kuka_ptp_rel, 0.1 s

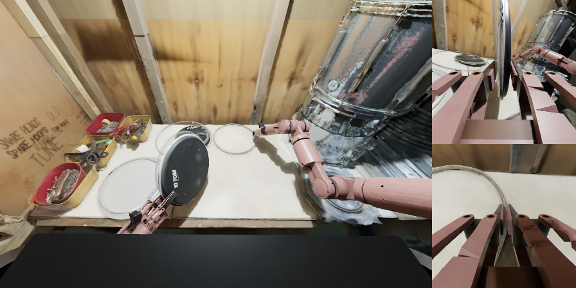R joints -55 95 107 -63 1 54 -6, 738 -242 19, 67 10 -74, 13 -99 -1, 5. L joints -9 -114 145 -124 47 -25 -12, 271 155 175, 86 -51 -2, -48 -81 34, 22. Torso joints 74. Base. Camera 59 1 643, 69 0 -73, 1 -100 0

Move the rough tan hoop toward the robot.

R: GRIP(0.2)
L: PTP_REL {A1 0.97, A2 -0.70, A3 -2.63, A4 -1.09, A5 2.26, A6 -1.64, A7 4.24}
L: GRIP(0.0)
